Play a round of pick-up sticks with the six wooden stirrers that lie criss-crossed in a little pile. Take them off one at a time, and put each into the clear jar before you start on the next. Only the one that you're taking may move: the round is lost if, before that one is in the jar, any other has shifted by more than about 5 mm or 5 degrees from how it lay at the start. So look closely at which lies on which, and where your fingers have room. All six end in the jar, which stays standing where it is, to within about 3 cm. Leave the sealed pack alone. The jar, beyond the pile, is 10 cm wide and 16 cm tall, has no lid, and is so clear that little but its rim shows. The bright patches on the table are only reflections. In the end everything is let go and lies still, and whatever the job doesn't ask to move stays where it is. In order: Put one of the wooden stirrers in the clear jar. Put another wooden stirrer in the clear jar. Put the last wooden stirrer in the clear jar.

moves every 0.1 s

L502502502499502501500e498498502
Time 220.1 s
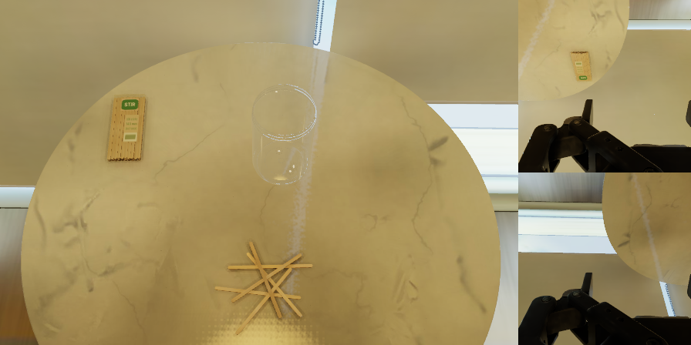C559 R592651340498589546400499499088e576606191 L410649341499588547400499500087e424605192

L508507506497508505500e491491509
L517516513494517512500e481480519
L530526521490528520500e471468534
L544536530487539527500e463456552
L560544537485549532500e463447571
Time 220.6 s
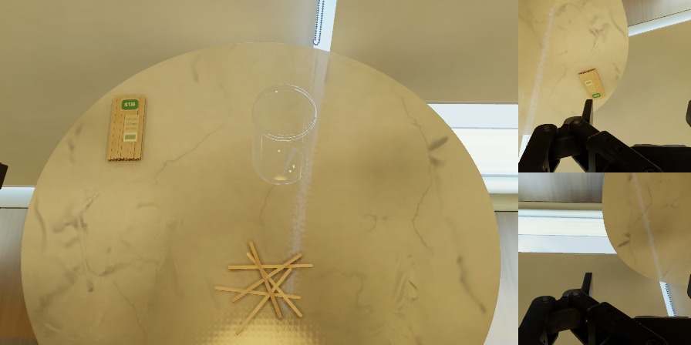C559 R592651340498589546400499499088e576606191 L418657344494591540406482527087e418599199

L575550541484558537500e468442589
L590556541483566541500e481442605
L604561536484573543500e498446615
L616567526484578544500e518454619
L586549519488557531500e523469590
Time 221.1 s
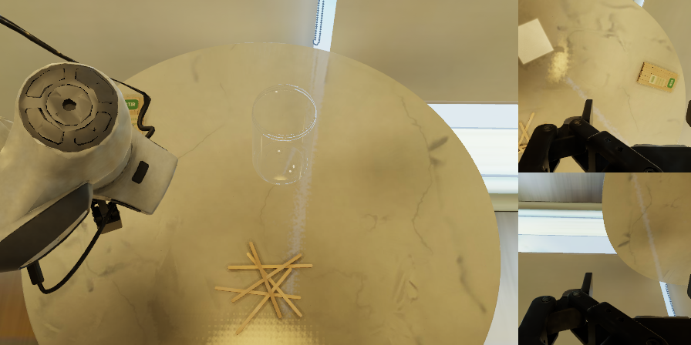C559 R592651340498589546400499499088e576606191 L452679351478591535474460588087e411583229

L590553509489558531500e537478585
L594556498491563533500e548486578
L606564483491571535500e558493574
L611571467491572535500e568499568
L581553475493551525500e556502549
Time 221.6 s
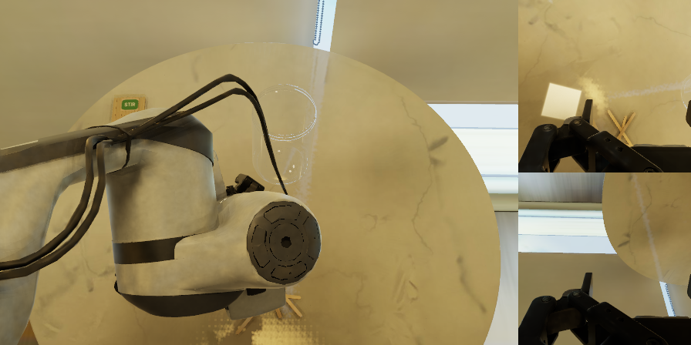C559 R592651340498589546400499499088e576606191 L487701343474585545559477577087e425578254

L570551473494546523500e556507539
L559544475495542520500e551509529
L552539474496540518500e545510522
L541530478497531514500e535509516
L527518488499519508500e523506510
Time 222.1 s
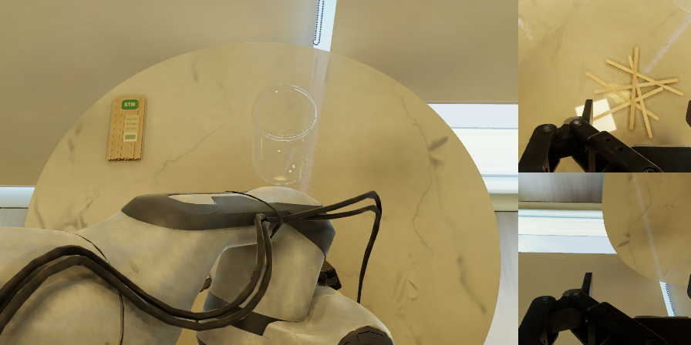C559 R592651340498589546400499499088e576606191 L505717331478582552590498543087e441580263

L516507499499511504500
L509500505500506502500
L506497508500504501500
L505497507500503500500
L505497506500503500500
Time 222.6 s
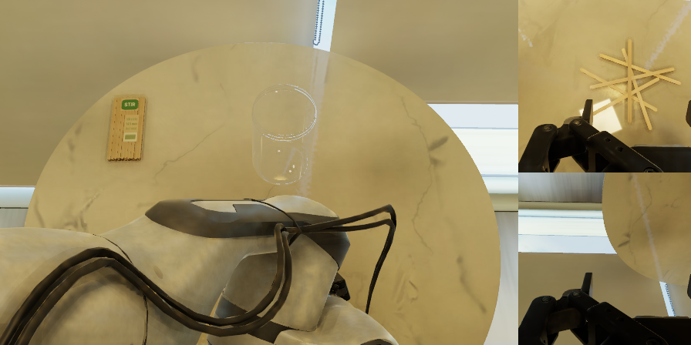C559 R592651340498589546400499499088e576606191 L507718331478582553593500538087e444581264

L504498504
L503499502
L502500500
hold
hold
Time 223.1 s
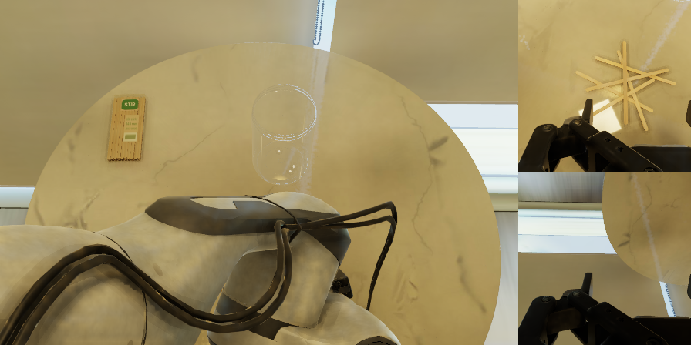C559 R592651340498589546400499499088e576606191 L508717331480582553593500536087e444581264

hold
hold
hold
L500509500500500500460
L499517499500500500460
L499530499500499500460
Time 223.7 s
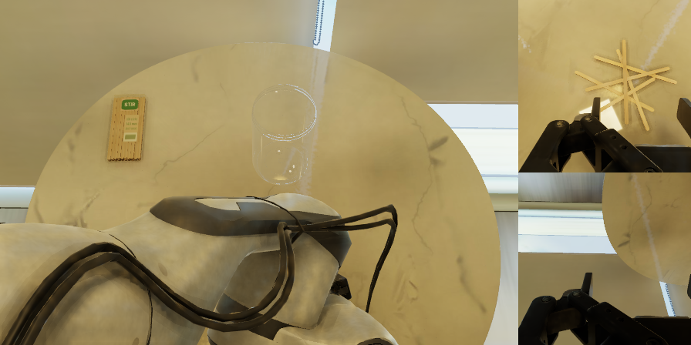C559 R592651340498589546400499499088e576606191 L508719332480582553594501535069e445581266

L499537499501498500460
L500534499501498499460
L502531499501498499461
L503526500500497499472
L503521501501497498482
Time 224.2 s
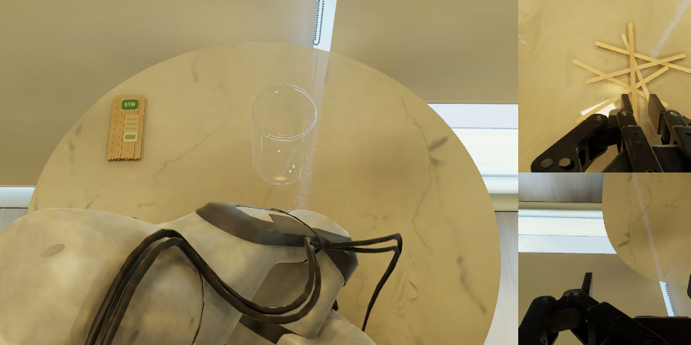C559 R592651340498589546400499499088e576606191 L507731331479582553594502534018e452585271

L503517501501497498492
L502513501501498498500
L502511500
L502510500501498498500
L502510499501498498500
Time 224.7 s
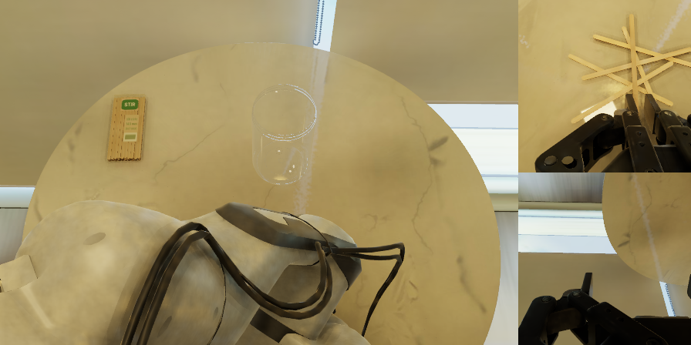C559 R592651340498589546400499499088e576606191 L507736331479582553594502534015e456587274

L502510499501498498500
L502509499501498498500
L502506499501498498500
L502503499501497498500
L502501499501497498500
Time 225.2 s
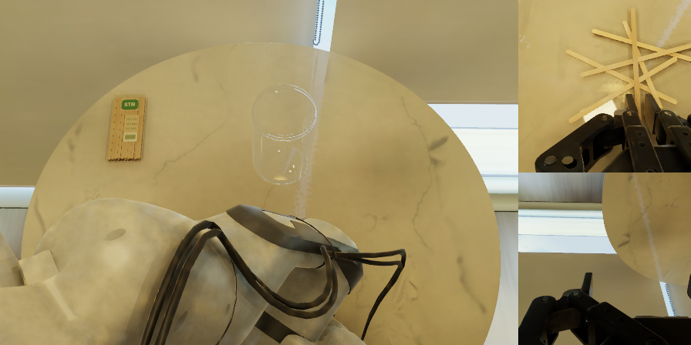C559 R592651340498589546400499499088e576606191 L507738331479582553594502535015e458588275

L502499499501498498500
hold
hold
hold
hold
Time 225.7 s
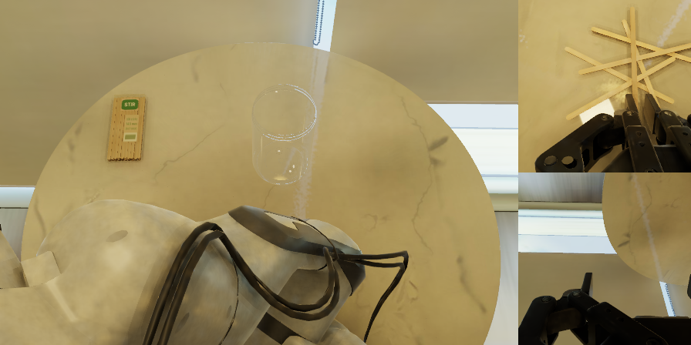C559 R592651340498589546400499499088e576606191 L508738331479582553593500536015e458589275

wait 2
L500502500
L500504501
L500504500
L500504500
L500504500
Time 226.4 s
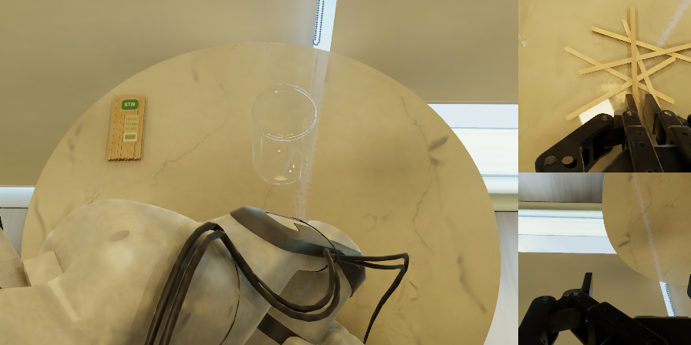C559 R592651340498589546400499499088e576606191 L508739331479582554593500536015e459589275

L501503500
L501502501
hold
L501502501
L501502501
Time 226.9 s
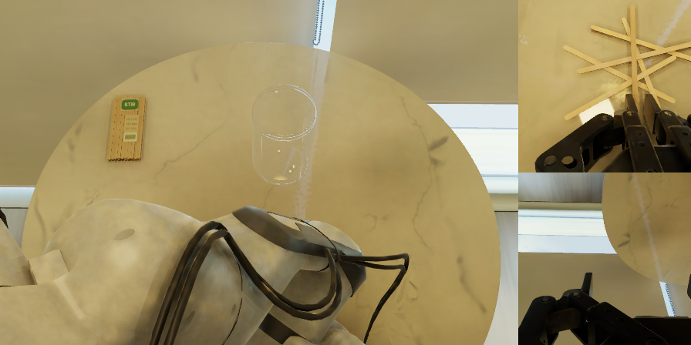C559 R592651340498589546400499499088e576606191 L508739331479582553593500536015e459589275

L501503501
L500504501
L500504501
L500504500
L501504500
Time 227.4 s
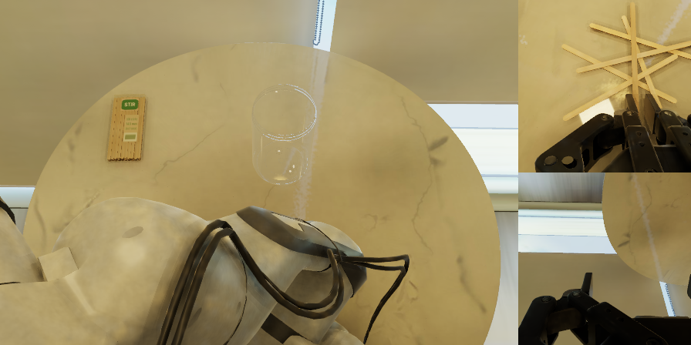C559 R592651340498589546400499499088e576606191 L508741331479582553593500536015e460590276

L501504500
L500503499
L499503499
L499503499
L499503499
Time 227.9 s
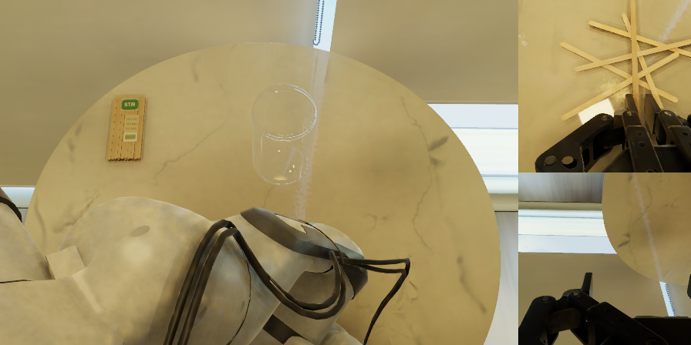C559 R592651340498589546400499499088e576606191 L508742332479582553593500536015e461590277

L499503499
L499503499
L499503498
L499503498
L499503498
L499503498
L499503498
L499503498
L499503498500500500485
L499503498500500500485
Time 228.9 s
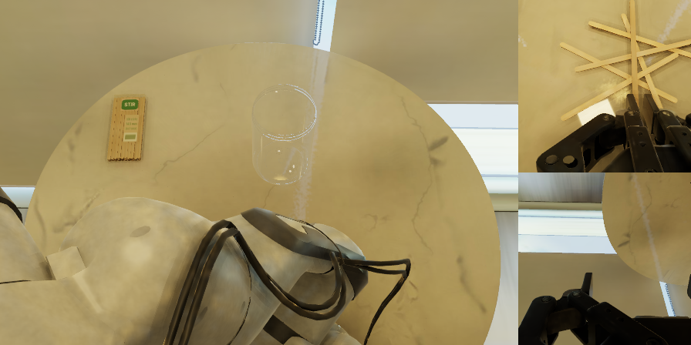C559 R592651340498589546400499499088e576606191 L508742332480582554593499536008e461590276

L499503498500500500488
L498503498
L498503498499499501495
L498503498499499501495
L498503498
L498503498
L498503498
L498503498
L498495498
L498488498
L498474498
L498461499498498500495
L499445501494494498495
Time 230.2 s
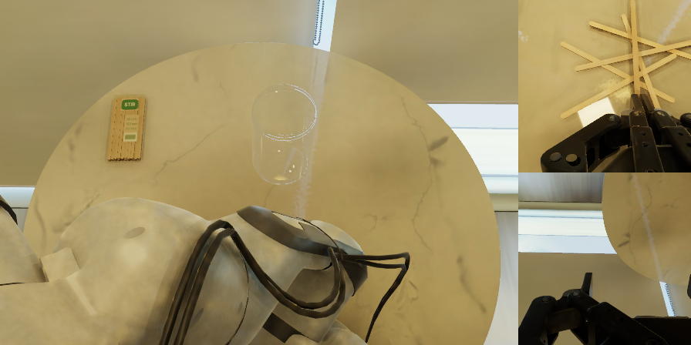C559 R592651340498589546400499499088e576606191 L509740331479583552592499538004e459589275

L498432503491491496495
L495425507487488495495
L491423511485486494496
L489426515484484493495
L491430516484484492496
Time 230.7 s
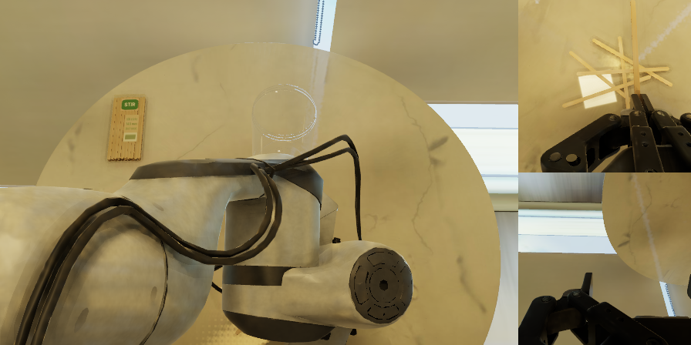C559 R592651340498589546400499499088e576606191 L511718336480592534583498555004e446582269

L494436518484484491495
L496440520484485490495
L498444523484485489496
L499446526484485488496
L501448528484485487495
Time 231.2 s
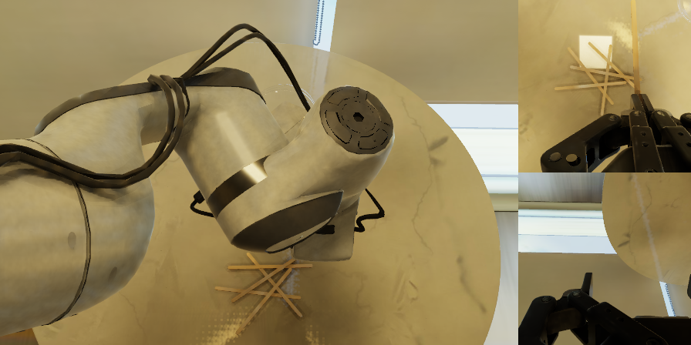C559 R592651340498589546400499499088e576606191 L511700347489598514568497573004e439580267

L503450529484485487495
L505453531484485486495
L507456533485485485496
L510461536485485484495
L512464538486486483495
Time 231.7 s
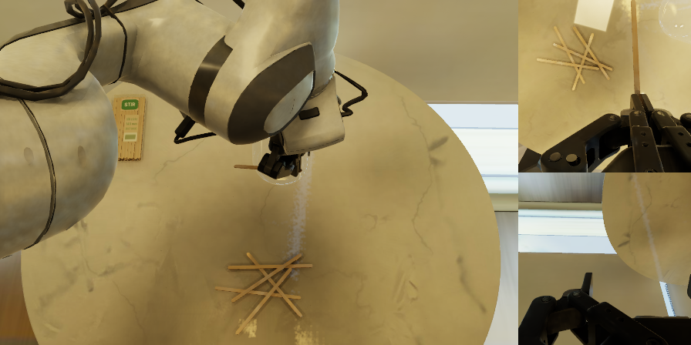C559 R592651340498589546400499499088e576606191 L512685362506600500548497588004e439581271

L513467539487487482495
L514469538488488482495
L513475528491492486495
L514476528492492486495
L516476529492491484495
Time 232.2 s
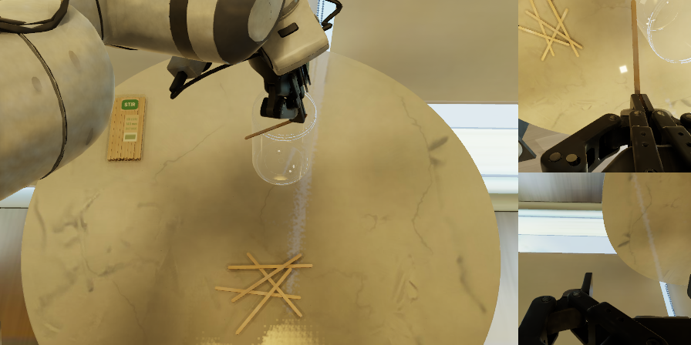C559 R592651340498589546400499499088e576606191 L514678378525597495530497595004e441584279

L515478523493493485495
L512480525493494486495
L511481524494495486495
L512482523495496487495
L511483517496498488495
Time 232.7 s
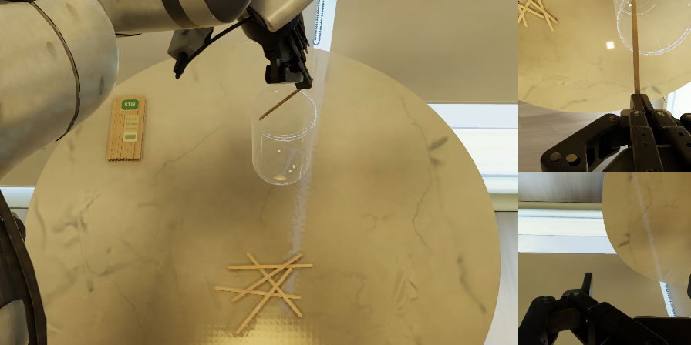C559 R592651340498589546400499499088e576606191 L516675390538592495516498599004e443587286

L511484513496500491495
L511485509497502492495
L511485507497502493495
L510485505497503494495
L509485504497503494495
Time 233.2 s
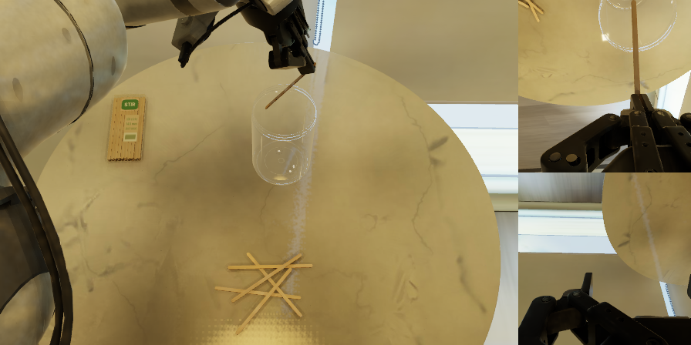C559 R592651340498589546400499499088e576606191 L517675396541591496513498599004e445590290

L508485504497503494495
L508485503497503494495
L508485502497503494495
L508485499497503494495
L507485496497504494495
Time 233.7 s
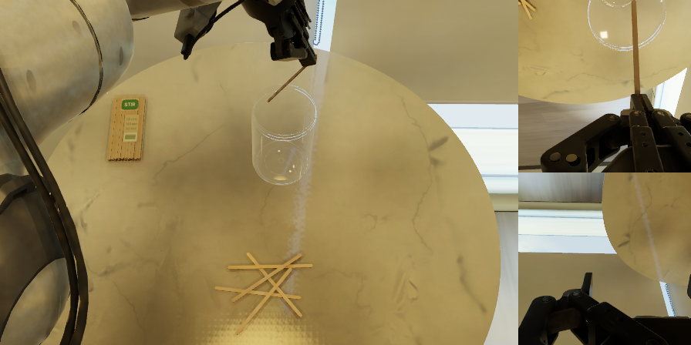C559 R592651340498589546400499499088e576606191 L518675399542590496512499599004e446591292

L507485494497504495495
L506484493498504495495
L506484492498504495495
L506484492498504495496
L505486492498504496495
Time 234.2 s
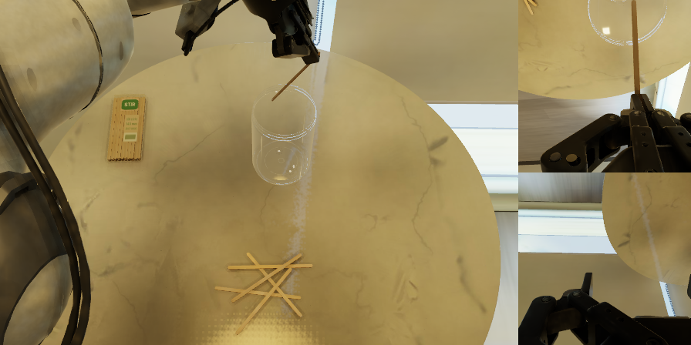C559 R592651340498589546400499499088e576606191 L519673399544589494513500599004e446592293

L503490494499503497496
L502494495
L501497496
L500499496
L499499497
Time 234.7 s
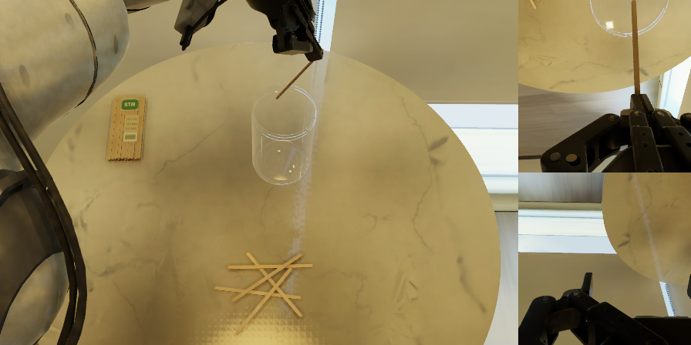C559 R592651340498589546400499499088e576606191 L520671398546588493516500599004e446591293

L499500497
L498501498
L498501498
L498502498
L498502498
L499501498
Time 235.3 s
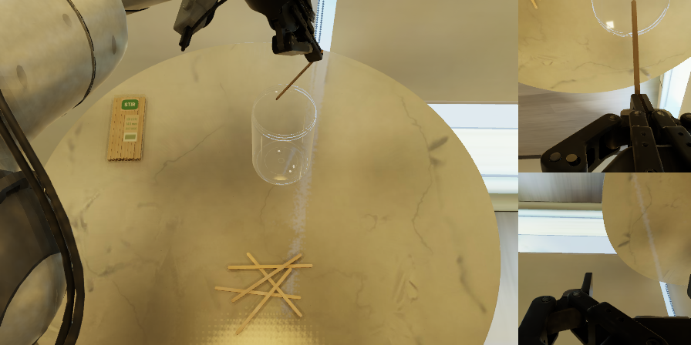C559 R592651340498589546400499499088e576606191 L520671398546588492516500599004e445591293

hold
hold
hold
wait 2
L500501502
L500512502
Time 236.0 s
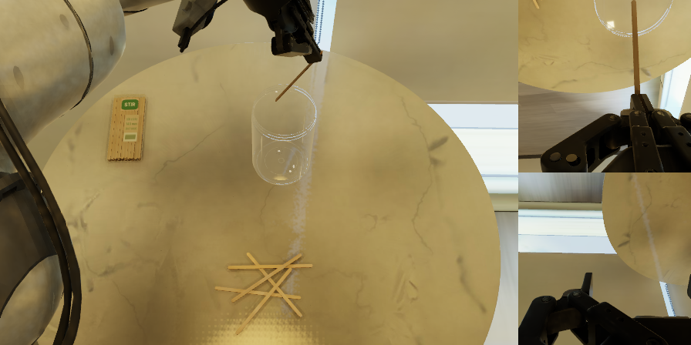C559 R592651340498589546400499499088e576606191 L520671397546588492516501599004e445591292

L499522502
L497536503
L495546505
L497539506
L496541507
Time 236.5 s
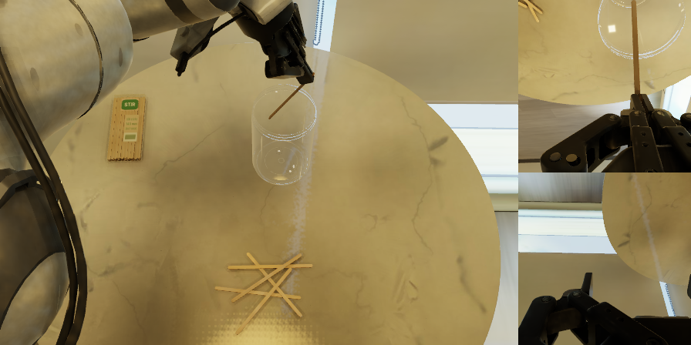C559 R592651340498589546400499499088e576606191 L517683396545589492516501599004e446592293

L495542508
L495541509
L495545509
L496548509
L498538509
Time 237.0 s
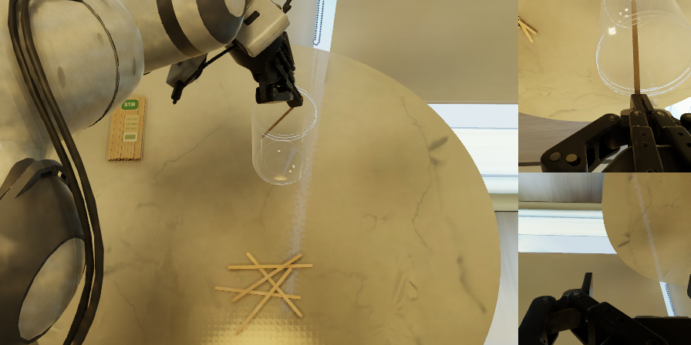C559 R592651340498589546400499499088e576606191 L514697396545589492516501599004e447594297

L500535509
L501532509
L502528509
L503526508
L503518508501499499514
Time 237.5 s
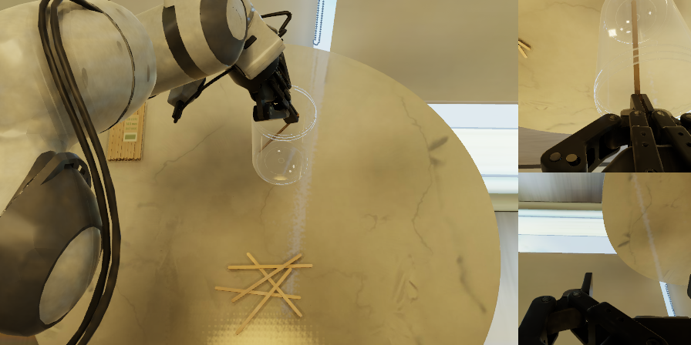C559 R592651340498589546400499499088e576606191 L514707396545589492516501599004e448597300

L503512508501499499511
L503507508501500499510
L503504509
L503504509
L503504508
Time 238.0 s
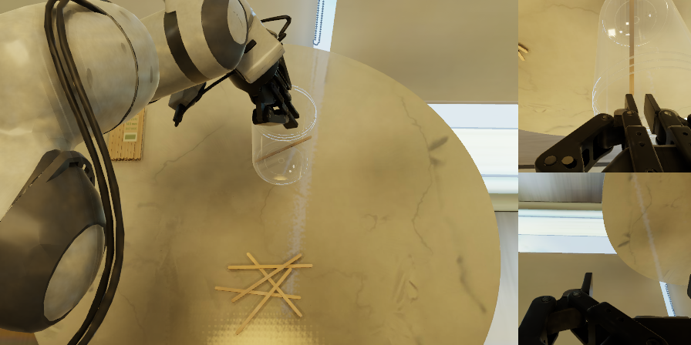C559 R592651340498589546400499499088e576606191 L514709397546589492515501599015e449598301

L503503507
L503502506
L503500505
L502499503
hold
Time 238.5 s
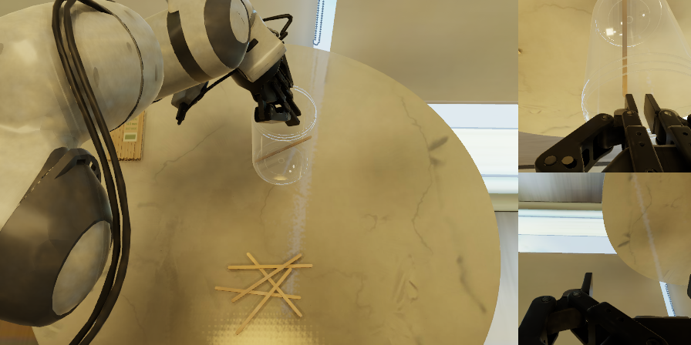C559 R592651340498589546400499499088e576606191 L514710399546588493516500599015e449599302

hold
L497489497
L495479496
L490464488500501500507
L485451478499502501507
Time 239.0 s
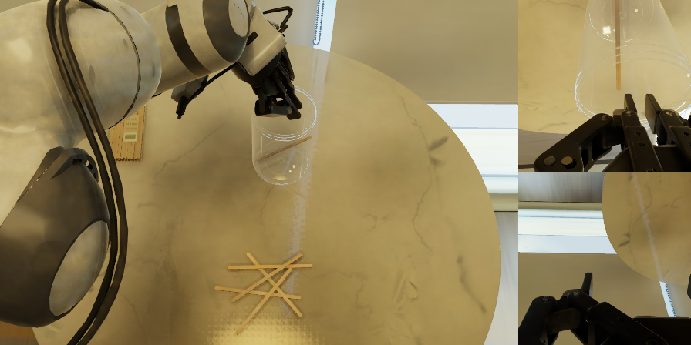C559 R592651340498589546400499499088e576606191 L515706400547588494516498599019e448598301

L480449465499510505505
L475453455499516510500
L474465449500521513500
L475475448502523514500
L477485448503525514500
